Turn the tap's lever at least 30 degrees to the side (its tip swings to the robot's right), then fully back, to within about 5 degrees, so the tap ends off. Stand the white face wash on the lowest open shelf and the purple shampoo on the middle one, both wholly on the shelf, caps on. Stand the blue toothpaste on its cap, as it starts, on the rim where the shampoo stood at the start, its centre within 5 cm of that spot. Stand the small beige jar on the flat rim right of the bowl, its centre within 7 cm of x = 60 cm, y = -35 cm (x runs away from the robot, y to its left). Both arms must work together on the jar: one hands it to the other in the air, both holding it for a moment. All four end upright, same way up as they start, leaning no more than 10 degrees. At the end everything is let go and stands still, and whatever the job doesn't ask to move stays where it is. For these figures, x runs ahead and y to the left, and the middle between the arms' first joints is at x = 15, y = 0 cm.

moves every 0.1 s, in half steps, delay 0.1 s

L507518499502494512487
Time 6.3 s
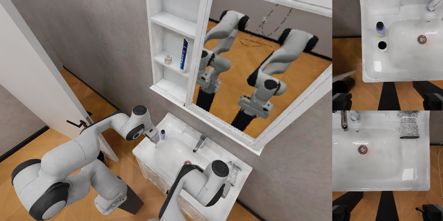C553 R554728300501600502578500437078e481644208 L469727369501600503576501435079e397644279

L513538499501490522487
L524556500505486533500
L528558506507482534506
L525558507513482534500
L524558506516484533500
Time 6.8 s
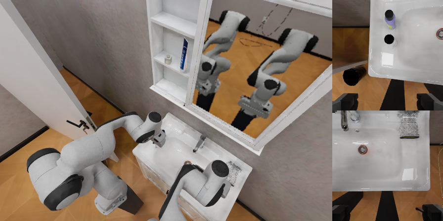C553 R554728300501600502578500437078e481644208 L474740368475597507580524446065e409640287

L522552510526486526500
L521548511532488522500
L516546513537492516500
L515546515536492511500
L514542517538494503500
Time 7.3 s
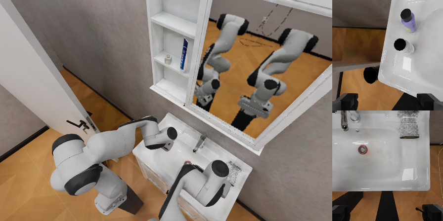C553 R554728300501600502578500437078e481644208 L479752371456585529578552465065e422638298

L511538516539494500500
L510536513541496496500
L508538512540498493500
L509538515538498488500
L506538516539500486500
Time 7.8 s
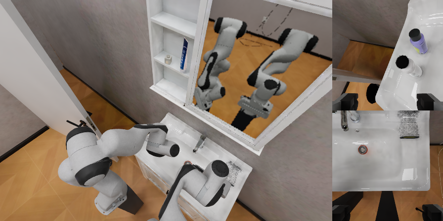C553 R554728300501600502578500437078e481644208 L481761374458572555582556488065e430639307

L506536511538500484500
L505538509536500483500
L504536506533502479500
L501538507534504478500
L500540500531504474500
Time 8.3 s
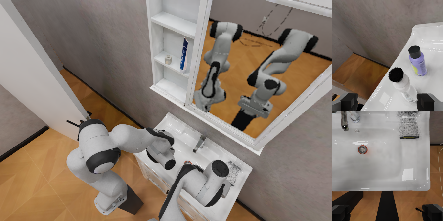C553 R554728300501600502578500437078e481644208 L482770377470558576590543503065e436642318

L501542498529504473500
L502544496527506473500
L497544497525506472500
L498530495515504480500
L499524497511504485500
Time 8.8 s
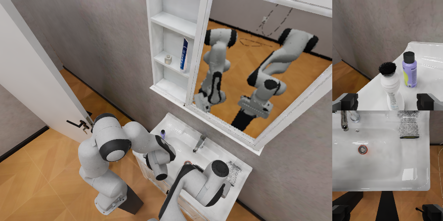C553 R554728300501600502578500437078e481644208 L481781375485545588598520506065e444647329

L501520498512504483500
L496528494512506483500
L496526494510504487500
L502510501505502493500
L501508498504502495500
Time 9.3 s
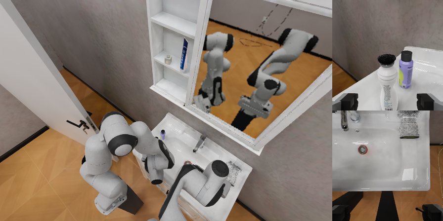C553 R554728300501600502578500437078e481644208 L481785374493539592600508504065e449651335

L499512497506502492500
L497516497507502490500
L498518495506502492500
L501512498506502492500
L501506498
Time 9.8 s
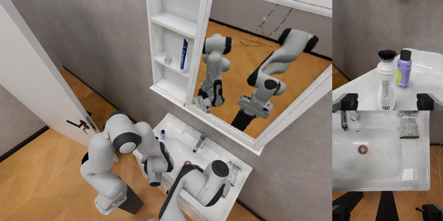C553 R554728300501600502578500437078e481644208 L481788374497535594600501503065e452654338

L500504500
hold
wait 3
L498512519
L499522537
L499534558
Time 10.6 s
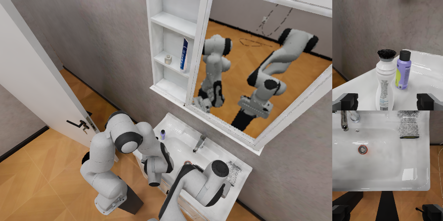C553 R554728300501600502578500437078e481644208 L481789377498534594600500502065e453657341

L501536564
L501532564
L502528562
L500522550
L500518541
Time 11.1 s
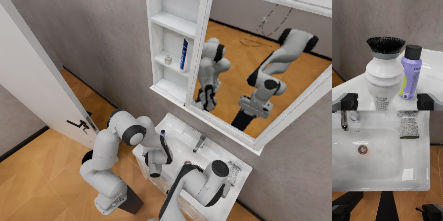C553 R554728300501600502578500437078e481644208 L481797392497534594600500503065e453662349

L501510518497500501460
L502504505499500502460
L501500498500500500470
L501500498500500500487
L501500498500500500488
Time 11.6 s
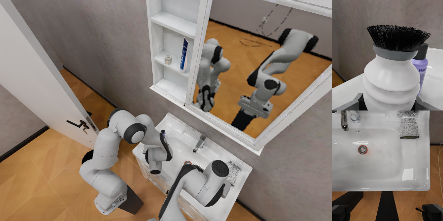C553 R554728300501600502578500437078e481644208 L481798395497535594600500503033e452663350

L501500498500500500488
L500476500
L500452500
L499436497
L497442497
L497472497
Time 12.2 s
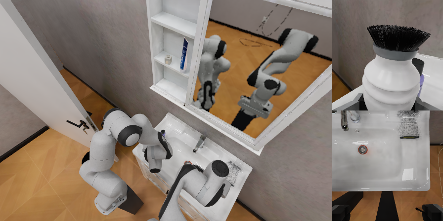C553 R554728300501600502578500437078e481644208 L481788395498534594600500502033e448657345

L498494499
hold
hold
hold
hold
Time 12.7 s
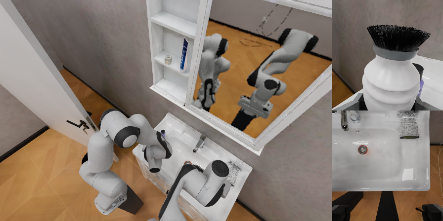C553 R554728300501600502578500437078e481644208 L481787395498535594600500502033e446653341

hold
L500464500
L500428500
L502390501
L500382500498502499490
L500386504500504500490
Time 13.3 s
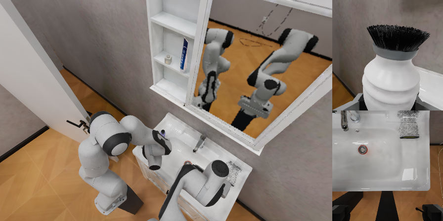C553 R554728300501600502578500437078e481644208 L481768396498534594600500502033e437645326

L501386507499504502490
L505386509497506501490
L509386510498506499490
L506388516498508499490
L508390517497508501490
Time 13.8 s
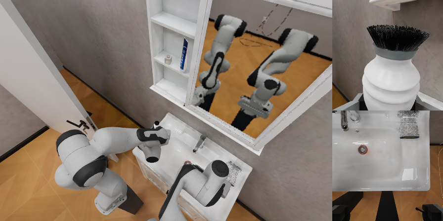C553 R554728300501600502578500437078e481644208 L483739398503533594600500497033e422638299

L510388517497510501490
L510386517498510499490
L510390517498510499490
L511388520498508499490
L515388526498510499490
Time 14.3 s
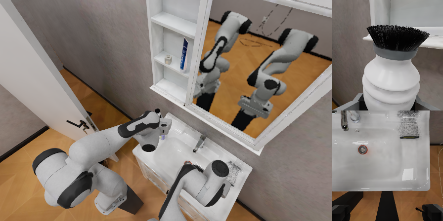C553 R554728300501600502578500437078e481644208 L486709403511534594599500489033e413640285

L516390529497510501490
L519396541497510501490
L524398550497512501490
L531416559498512499490
L530432566498510499490
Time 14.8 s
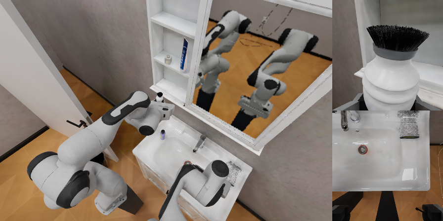C553 R554728300501600502578500437078e481644208 L491683414519534592598501480033e412639287

L532452562497510501490
L530460557497510501490
L526470559498508499490
L528476562500508500490
L531482564500508500490
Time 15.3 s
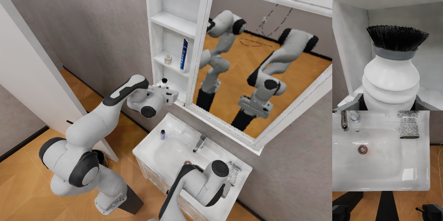C553 R554728300501600502578500437078e481644208 L498674430525536590596501473033e417638301

L531488564498508499490
L528492560497506501490
L525496552
L518496538500504500490
L514502528
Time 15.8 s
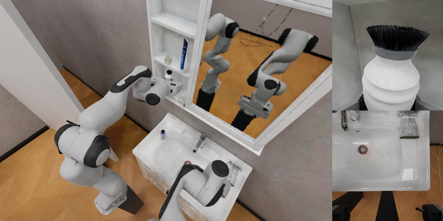C553 R554728300501600502578500437078e481644208 L505673444528537589595502469033e422639315

L510508522
L509512519
L510506513500504500490
L506504507
L501508503
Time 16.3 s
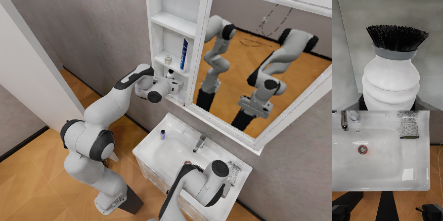C553 R554728300501600502578500437078e481644208 L506676448529538588595502468033e425640320

L499512502
L502514501
L502512501
L502504501
hold
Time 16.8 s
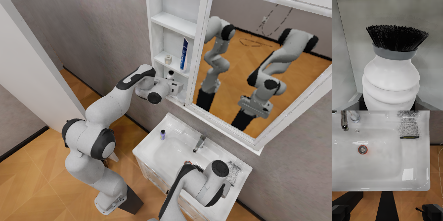C553 R554728300501600502578500437078e481644208 L506679448529537588595502468033e425640321

hold
hold
L500500500501500498534
L500500500501500498534
L500500500500500500528
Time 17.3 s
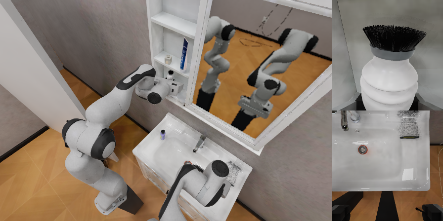C553 R554728300501600502578500437078e481644208 L506679448529537588595501468060e425640321

L501500498500500500506
hold
hold
hold
hold
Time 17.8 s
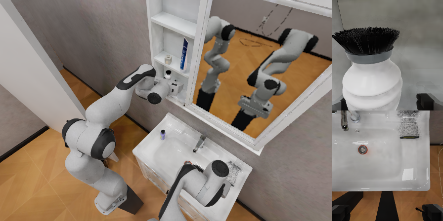C553 R554728300501600502578500437078e481644208 L506679448529537588595501468064e425640321

hold
R502474516500498500477 L495486482
R502448529497496501477 L488470467
R502446531497498503490 L487468464
R503436538497498503510 L481462454
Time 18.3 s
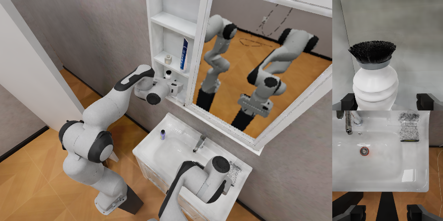C553 R554720304500600501579500439054e483644210 L505674443530536588595501468064e422639315

R504420550497494501500 L480454446499502502500
R503394563497494503500 L471428435499506502495
R506394561496494505500 L467420440497510501495
R509404559496494505500 L473428462495516502500
R505400559495494502500 L478432475495518502505
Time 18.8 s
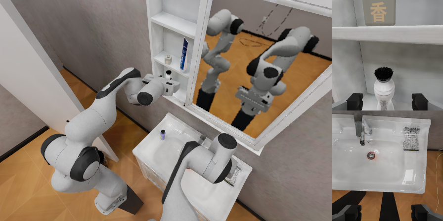C553 R556697318499600499582500443054e489640219 L499657430535537586592502462058e412638302

R502398560495494502500 L480428485496520500500
R504398561495494502500 L477426488495522502500
R507400560494496504500 L477420497495526502500
R507400560494496504500 L478416501493528501500
R506414551497496503500 L481418505495528502500
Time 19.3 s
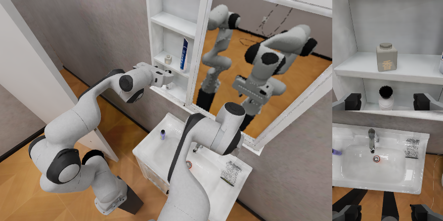C553 R557671333497600495585500447054e498638232 L493637428551540576583501444058e398639303

R506428542497496501500 L481426505495528502500
R504464521 L491458505497516501500
R500486509 L499488502
L504504500
hold
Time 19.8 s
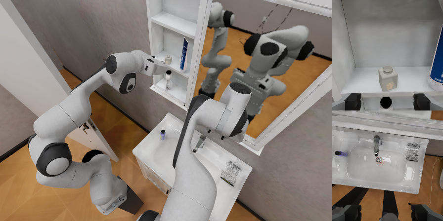C553 R557662338496600494586500448054e504638241 L491628428560543568575500434058e391641308

L497496501
hold
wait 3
L510512511500496500500
L522524525500492500500
L536536537500492500500
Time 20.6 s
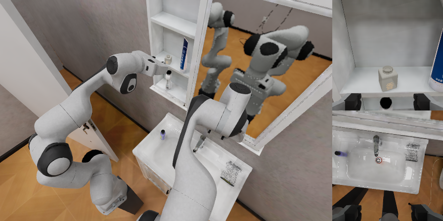C553 R557662338497600494586500448054e504638241 L492630431558543569577500436058e395641309

L541534542500492500500
L534528543
L529522539
L523514527
L516510522
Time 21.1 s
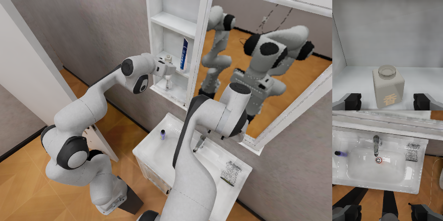C553 R557662338497600494586500448054e504638240 L501638440555543572579500439058e406639314

L515508522
L512508518
L509502510503500499467
L502498501501500498467
L500498500500500500481
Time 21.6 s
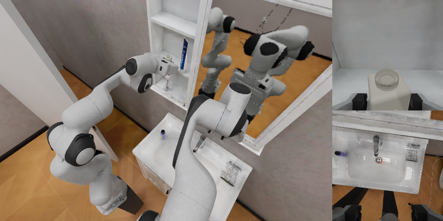C553 R557662338497600494586500448054e504638240 L503639443555542572579500439038e410639316

L498500499500500500488
L498500499500500500488
L500500500500500500488
L497482497
L496464494
L495468496
L498488499
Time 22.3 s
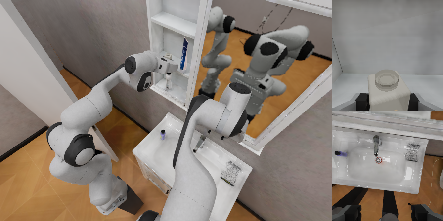C553 R557662338497600494586500448054e504638240 L502634442555542572579500439038e409639316

L502506501
hold
hold
hold
L486496483
L473494467
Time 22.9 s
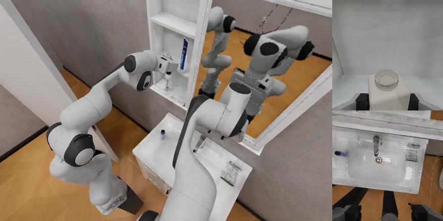C553 R557662338497600494586500448054e504638241 L502634442555542572579500439038e407639314

L460492448
L455496443
R485496513501496503500 L460504441501496503490
R470492528502494505500 L463512440503494503490
R457488544505492509500 L475530443505488504490
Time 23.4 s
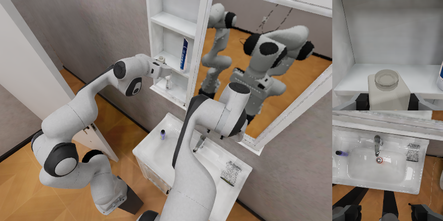C553 R554662340496600495587501451054e504638242 L492634428553542573581502441038e397640304

R454486550505490509500 L485544445507486505490
R452486549505490509500 L497554453508484506490
R451484548505490509500 L501552452509486504490
R453486547505490509500 L500550454509488504490
R455486548505490509500 L501552452508490506490
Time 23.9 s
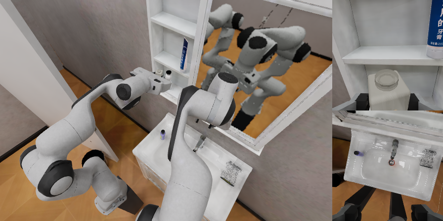C553 R542658353489599500591510459054e506639248 L491646416542539582587509451038e398641290

R452486549503490508500 L506552452508492506490
R451484548505490509500 L507548453508494506490
R452484549505490509500 L510548452508496506490
R453484547505490509500 L509548454508498506490
R452488549503490508500 L512548453508500506490
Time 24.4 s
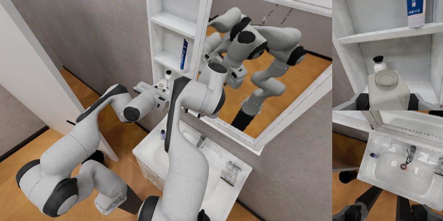C553 R529655365482598503593518469054e508641255 L493659404537536586588517455038e404643276

R451492548503492508500 L514548454506502507490
R451500546503494508500 L514548454506502507490
R450506546503494508500 L515546454506502507490
R450514546504494506500 L515546454507504505490
R454518541503494503500 L517542457507506505490
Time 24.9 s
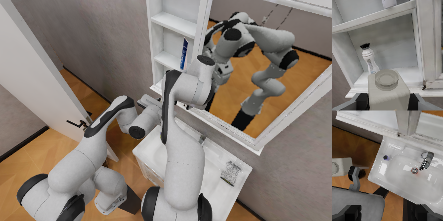C553 R516656377476597505594524475054e509643263 L498672392537534586585525454038e410647266

R472512525 L509524475505504504490
R479512517 L506516485
R481512518 L507510488502502501490
R476518520 L507514483
R481516518501500503500 L504510486504502502490
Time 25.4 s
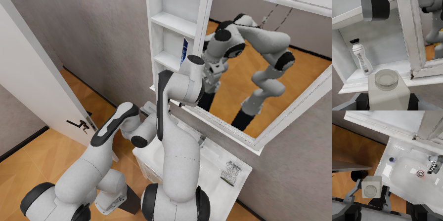C553 R509660382476597505594525477054e509644267 L500678386538533586583528452038e414650260

R492506508 L501504494
R493506506
R491508505
R488510508
R490508509
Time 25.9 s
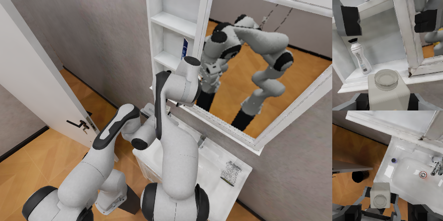C553 R506662384475597506594526477054e508645268 L500678386539533586583529452038e416651258

R492508509
R492510508
R496506505
hold
hold
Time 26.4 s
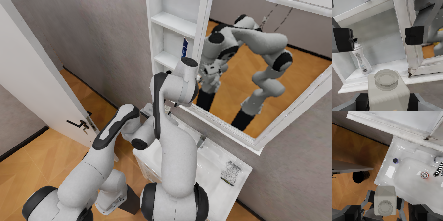C553 R504664385475597506594526477054e508645268 L500678386539532586583529452038e416651258

hold
R497514501
R493528501
R493524501
R492518499
R494514498
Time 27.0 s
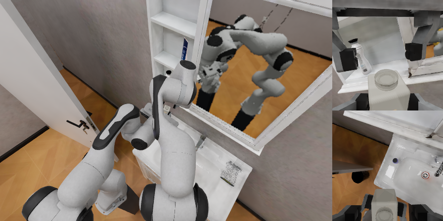C553 R503668386475597506594526477054e508644267 L500678386539532586583529452038e416651258

R492522499
R493518501
R494512499
R494512499
R494516499
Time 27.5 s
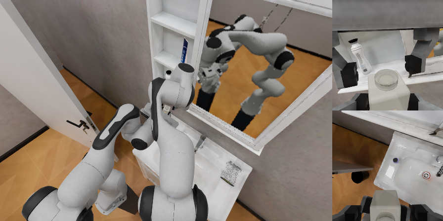C553 R502672385475597506594526477054e507644265 L500678386539532586583529452038e416651258

R496516500
R498508499502498501471
R498502499502498501471
R498498499500500500484
R500500500500500500492
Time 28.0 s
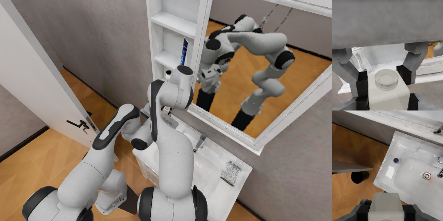C553 R501674386475597506594526478033e507643265 L500678386539532586583529452038e416651258

R500500500500500500492
R500500500500500500492
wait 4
L500500500499500502529
L500500500499500502529
L501500498500500500524
hold
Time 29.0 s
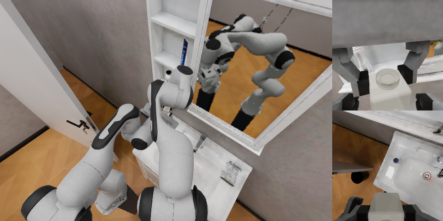C553 R501674386475597506594526477033e507643265 L500678386538533586583530452067e415651259

hold
hold
hold
hold
hold
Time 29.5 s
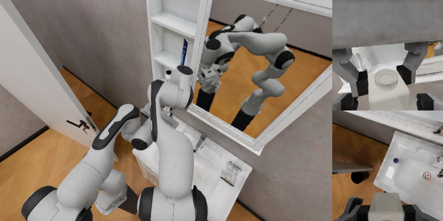C553 R501674386475597506594526478033e507643265 L500678385538532586583530452065e413651258

L493498486
L486494472497498501500
R516480489498502499490 L475502463493494501500e411512494
R530458480 L472516464488490502500
R548470464496506498490 L472532479486488503500
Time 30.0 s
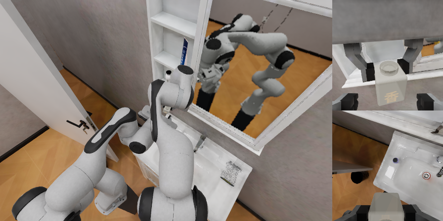C553 R504670384476597506594525476033e507643263 L496679379535536586585528454065e404653257

R551500457494508498490 L474538489485486504500
R549530454493510497490 L478546499483484504500
R547528457495510496490 L481552503483484504500
R548524455497510497490 L483554508483484504500
R550526456497508497490 L486554511483484504500
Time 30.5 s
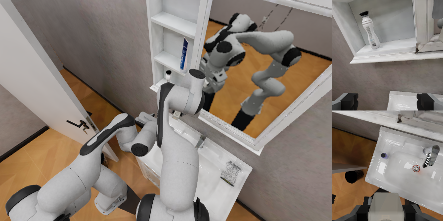C553 R517674373479598503592521467033e506640256 L490691379522548585590524463065e398653258

R550528456495508496490 L487552510483482504500
R548526455495510496490 L487552510483482504500
R548524455495510496490 L486554507483484504500
R550526454497508497490 L485552509483484504500
R550528456495508496490 L485554509483484504500
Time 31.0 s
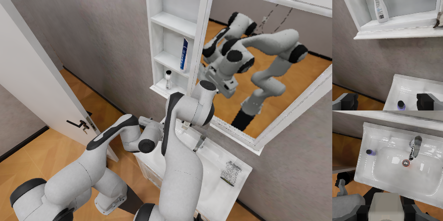C553 R530680361482598499590516459033e504639248 L486705382507561579594522474065e401650263

R547528457495508496490 L488552508485482504500
R547528457495508496490 L486552507485482504500
R549528458497508497490 L486552507484482506500e517480536
R550532456497508497490 L486552507484484506500e516480538
R546534459497508497490 L487552505486484507500
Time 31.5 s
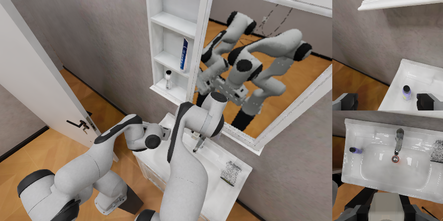C553 R543688350485599496587511451033e503638242 L481719384493571570596523487065e407645270

R544534458497506497490 L486552503487482505500
R546534459497506497490 L487552501488482508500
R546536459497506497490 L488554502488482508500
R545538461497506497490 L491554500490482509500
R543540462497506497490 L492554499492484509500
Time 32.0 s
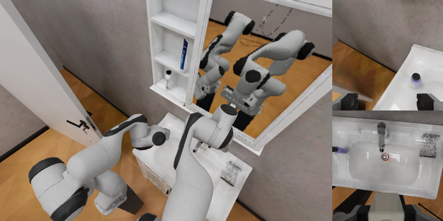C553 R555697339487599494584507446033e503638239 L477733384478577559596528500065e414641279

R543542462497506497490 L494552498495484511500
R542542464496506498490 L499552497499484513500
R542542464496504498490 L501554498501484513500
R542544464498504499490 L510554498506486511500
R543546466499504497490 L514552497510488511500
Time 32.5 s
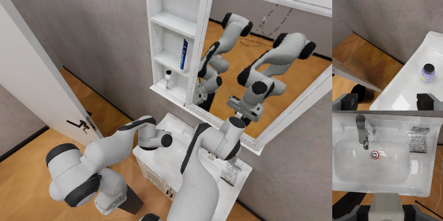C553 R566708330489599491581504442033e503638237 L476746383462575554592537513065e423639292

R540550467499504497490 L523550497519496512500
R540548469497504497490 L527548499524500510500
R540550469 L529548504528504506500
R540550469498502499490 L527548508527504503500
R540552469 L528548512529508499500
